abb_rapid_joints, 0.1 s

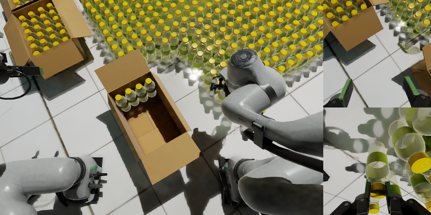R joints 24 -26 -9 -162 -24 124 -43, 307 -362 178, -7 -32 -95, 98 -22 0, 30. L joints 5 -63 7 -161 2 127 10, 349 446 403, 48 1 -88, 1 -100 0, 91. Camera 59 -45 929, 28 4 -96, 1 -100 -4
T_ROB_R: MoveAbsJ [23.6,-26.4,-8.6,-162.3,-24.5,124.0,-43.1], vmax, fine, tool0;
T_ROB_R: g_MoveTo 29.5;
T_ROB_L: MoveAbsJ [4.6,-63.0,6.8,-160.8,2.5,126.7,9.8], vmax, fine, tool0;
T_ROB_L: g_MoveTo 90.8;

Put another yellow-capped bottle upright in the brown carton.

T_ROB_R: MoveAbsJ [27.7,-34.7,-4.3,-157.0,-17.8,109.9,-43.3], vmax, fine, tool0;
T_ROB_R: g_MoveTo 0.0;
